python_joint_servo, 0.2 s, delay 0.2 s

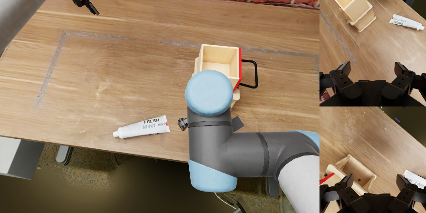R joints -170 -95 134 -144 -99 151, 406 -84 142, 27 -11 -96, -57 78 -25, 85. L joints -185 -70 77 -96 -116 125, 629 211 302, -7 -43 -90, -77 60 -23, 85. Camera 143 -2 745, 41 7 -91, 15 -99 -1
right.servo_j([-2.973, -1.651, 2.339, -2.517, -1.729, 2.638])
right.gripper.move(0.085)
left.servo_j([-3.236, -1.218, 1.346, -1.673, -2.023, 2.179])
left.gripper.move(0.085)

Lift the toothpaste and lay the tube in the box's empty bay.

right.servo_j([-2.954, -1.635, 2.323, -2.501, -1.739, 2.621])
left.servo_j([-3.219, -1.239, 1.364, -1.681, -2.030, 2.186])
